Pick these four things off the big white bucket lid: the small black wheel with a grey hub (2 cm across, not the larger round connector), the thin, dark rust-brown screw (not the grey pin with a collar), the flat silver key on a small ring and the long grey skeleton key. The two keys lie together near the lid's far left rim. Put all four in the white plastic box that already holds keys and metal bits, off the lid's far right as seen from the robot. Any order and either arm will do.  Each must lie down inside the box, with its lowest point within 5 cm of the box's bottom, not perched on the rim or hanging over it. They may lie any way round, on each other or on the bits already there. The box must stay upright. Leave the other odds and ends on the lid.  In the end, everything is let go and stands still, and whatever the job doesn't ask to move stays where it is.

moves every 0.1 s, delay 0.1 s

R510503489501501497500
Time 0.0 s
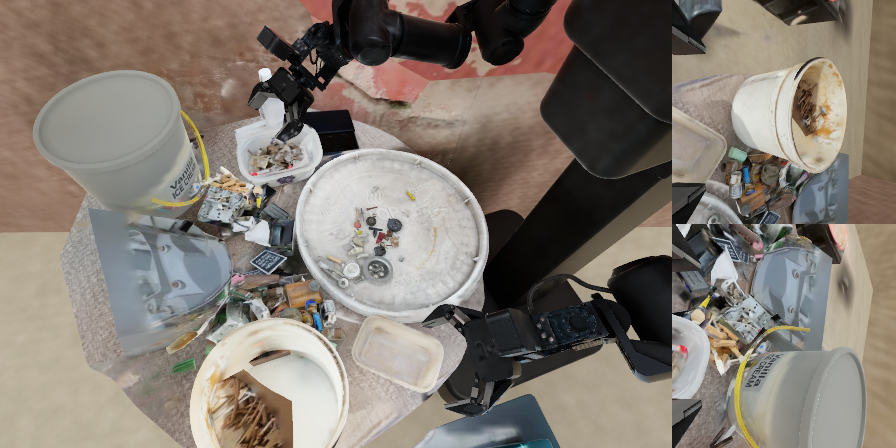C560 R461650393433557452443502582107e580616425 L533652276420559489483496599107e657608299

R520507478502503494500
R518505476500501496500
R518505476500502495500e505499505
R522508477502504493500e503499506
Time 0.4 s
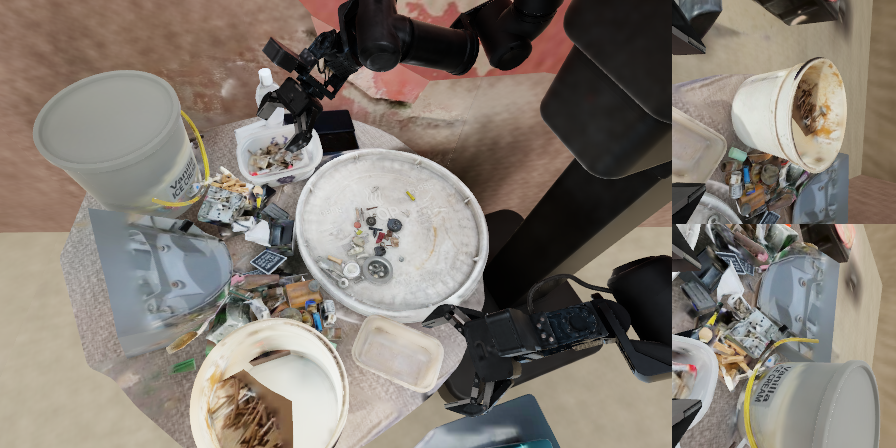C560 R466652386435562456447504584107e583616422 L533652276420559489483496599107e657608299

R526508471503502493500
R517505479502501495500
R517504478501502494496
R519506477503504493500e497502490
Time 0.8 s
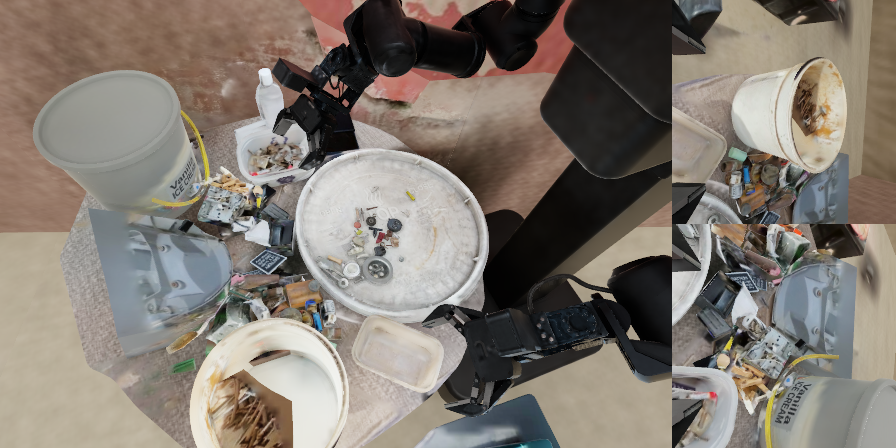C560 R475655378440569461451506587106e584616420 L533652276420559489483496599107e657608299

R524506468502504492500e497502485
R515503479502502495500
R515504478502501495500
R519509476504502493500
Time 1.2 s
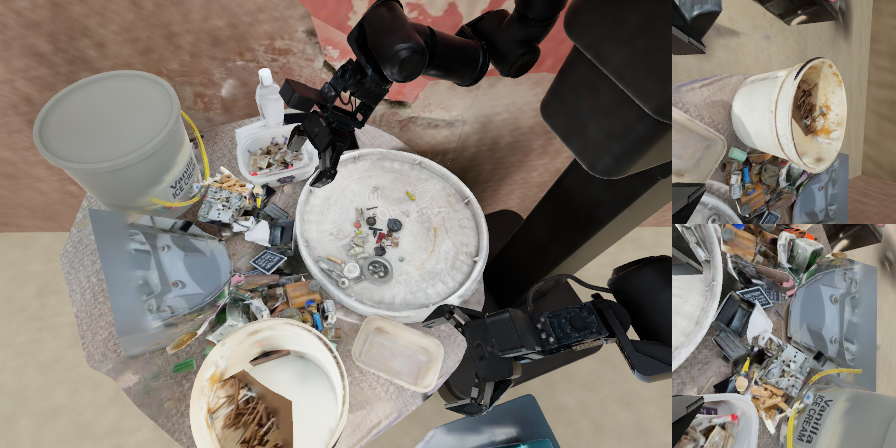C560 R482658370444576466456507589103e583617416 L533652276420559489483496599107e657608299

R524510468504501492500e495501481
R515505478502501495500e494500493
R514507482504499496500
R518512480506498495500
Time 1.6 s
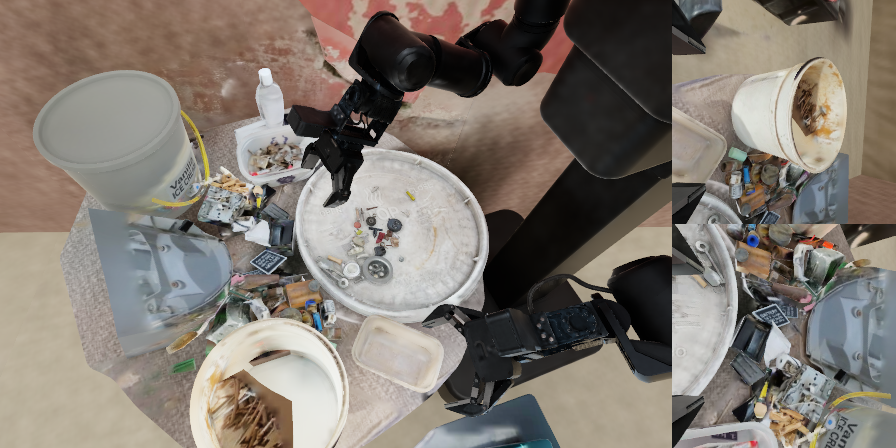C560 R490661361451583473459505591103e582617409 L533652276420559489483496599107e657608299

R523514471506497494500
R514509482504498496500
R514510482504498496500
R517513479506498495500
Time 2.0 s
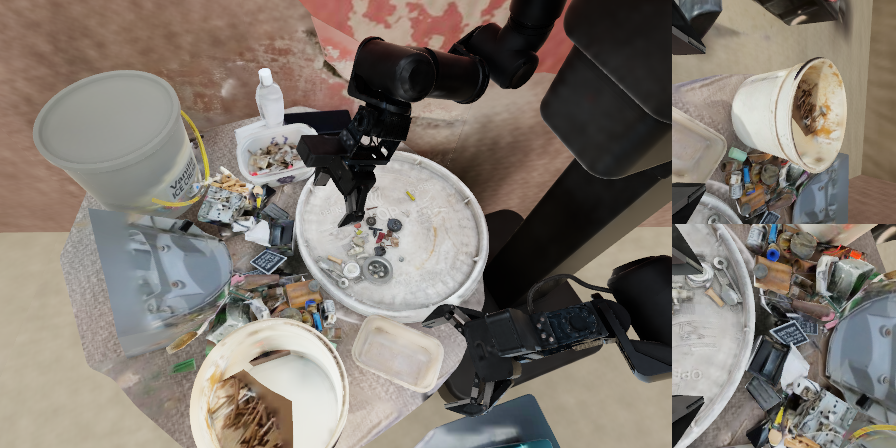C560 R497666353457588478457501590103e579617407 L533652276420559489483496599107e657608299

R519514477506497494500
R513510483505498495500
R510508486504498496500
R509507488503498497500
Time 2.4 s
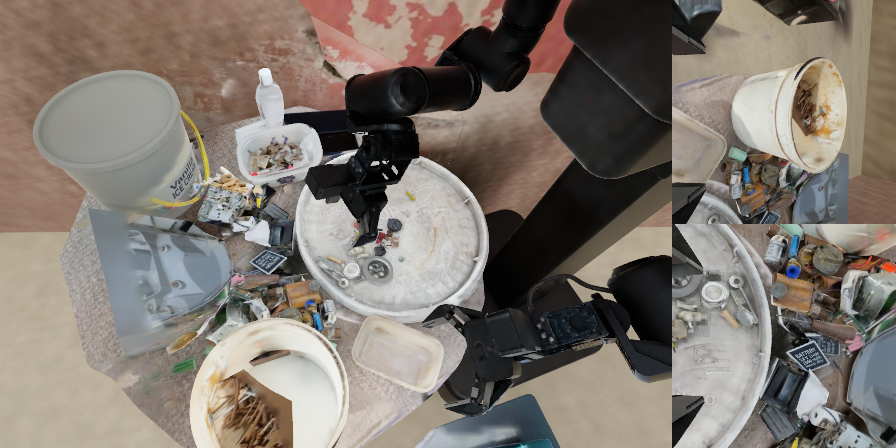C560 R504671346465592485454497589103e575617405 L533652276420559489483496599107e657608299

R508506489502498497500
R506505491502499498500
R504504493502499498500
R505503494
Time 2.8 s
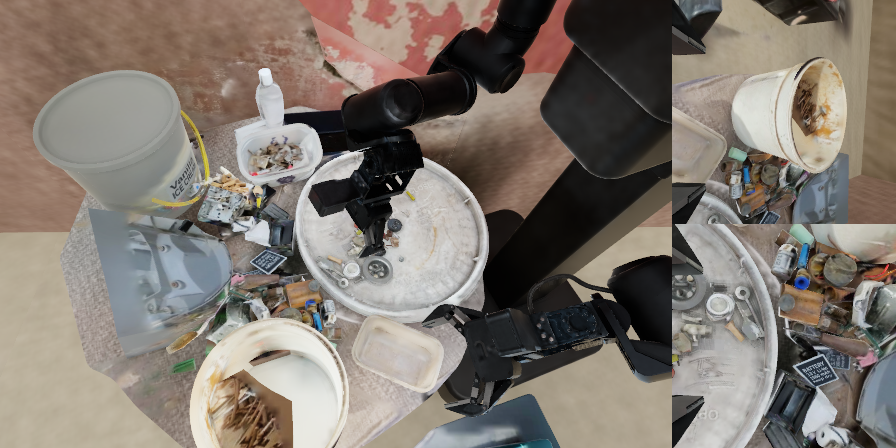C560 R507673342468594487453496588103e572617403 L533652276420559489483496599107e657608299

R504503495502499499500
R505503494e491499503
R505503494501499498500e489499504
R502503499
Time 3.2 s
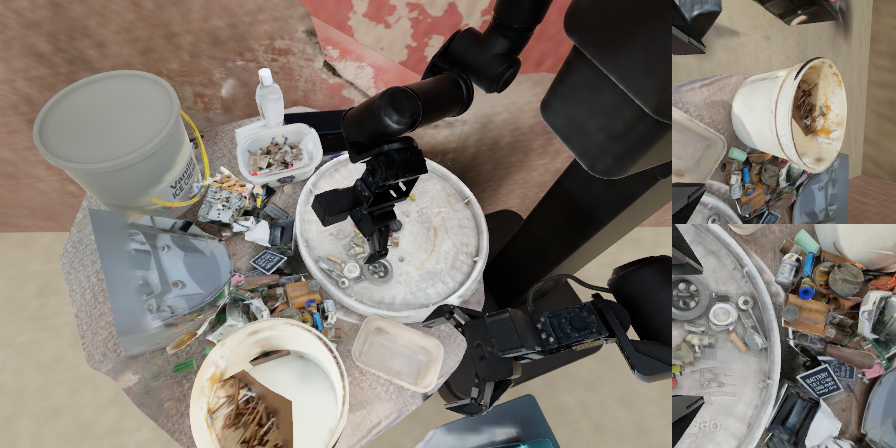C560 R508674340470595488452496588103e570616403 L533652276420559489483496599107e657608299

hold
hold
hold
hold
R492507494503497498489
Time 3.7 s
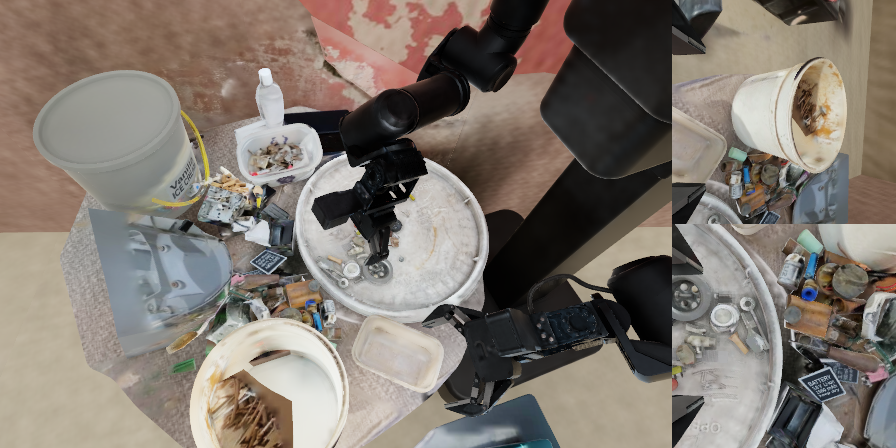C560 R509675339471595489451496587103e567616403 L533652276420559489483496599107e657608299

R485513488505495495489
R479515483506493493490
R476516482506492493500e444477481
R481518487505492494500e447476487
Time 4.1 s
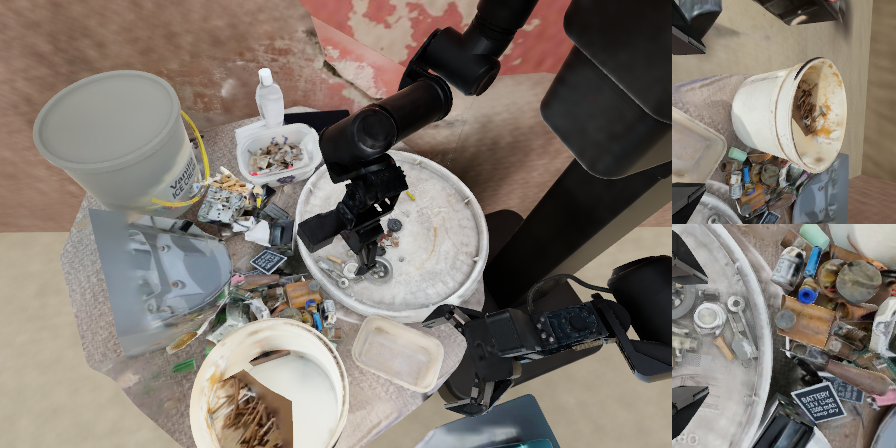C560 R505680336479597493446494584091e558613398 L533652276420559489483496599107e657608299

R483520498506492496500
R490519501505494496500
R493516499504496497500
R496511498502498499500
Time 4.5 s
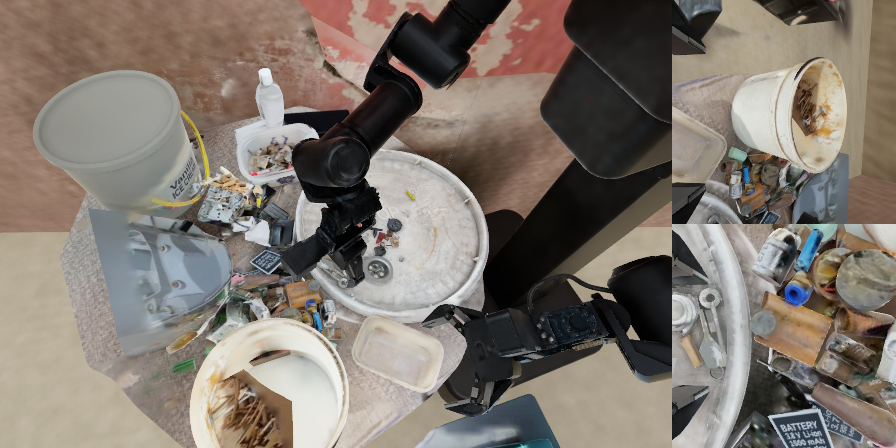C560 R500690333488599498437494577091e541605393 L533652276420559489483496599107e657608299

R497509498e487491499
R499506498e488493503
R495505505
R498500501501498501494
